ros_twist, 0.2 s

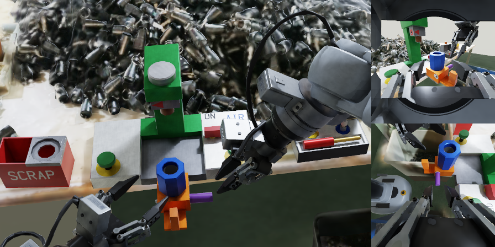R 557 -53 83, 1 61 -79, 100 -3 0, 29. L 547 70 100, 69 -72 0, -72 -69 0, 71. Camera -4 -1 850, 68 0 -73, -8 -99 -7

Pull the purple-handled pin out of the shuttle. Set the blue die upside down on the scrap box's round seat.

right_twist: {linear: {x: 0.001, y: 0.000, z: -0.001}, angular: {x: 0.00, y: 0.00, z: 0.00}}
right_gripper: {position: 0.028}
left_twist: {linear: {x: 0.003, y: -0.005, z: -0.004}, angular: {x: 0.00, y: 0.00, z: 0.00}}
left_gripper: {position: 0.072}
